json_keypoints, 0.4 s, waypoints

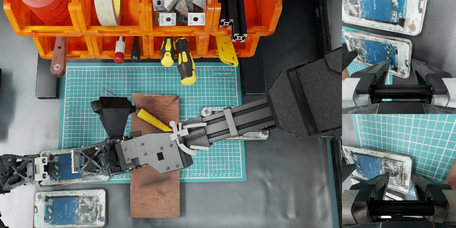R -138 128 22, -3 40 -91, 7 -91 -40, 39. L -154 264 20, 3 -41 -91, -7 91 -41, 39. Camera -151 -9 689, 18 -4 -98, -2 -100 3
{"right": {"points": [-134.5, 80.0, 131.9, -140.4, 155.4, 34.2, -136.3, 101.3, 10.2]}, "left": {"points": [-157.5, 313.0, 129.5, -155.9, 290.5, 8.0, -151.7, 236.7, 32.5]}}

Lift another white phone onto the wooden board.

{"right": {"points": [-133.7, 77.9, 172.7, -139.1, 153.5, 75.1, -135.3, 99.4, 51.0]}, "left": {"points": [-157.7, 300.7, 159.0, -157.2, 275.8, 38.0, -151.8, 222.9, 63.2]}}
